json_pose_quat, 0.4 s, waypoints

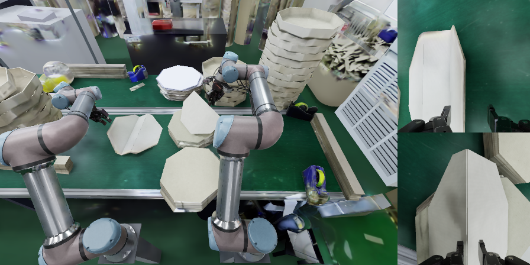R 728 -143 234, -11 29 -95, -50 81 30, 23. L 667 545 121, -6 -53 -85, 10 84 -53, 52. Camera -116 -54 970, 63 -1 -77, 0 -100 1
{"right": {"position": [0.728, -0.143, 0.234], "rotation": [0.014, 0.266, -0.951, -0.156], "gripper": 0.023}, "left": {"position": [0.667, 0.545, 0.121], "rotation": [0.017, -0.056, -0.960, 0.275], "gripper": 0.052}}

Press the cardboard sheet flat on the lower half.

{"right": {"position": [0.740, -0.136, 0.230], "rotation": [0.024, 0.272, -0.952, -0.140]}}
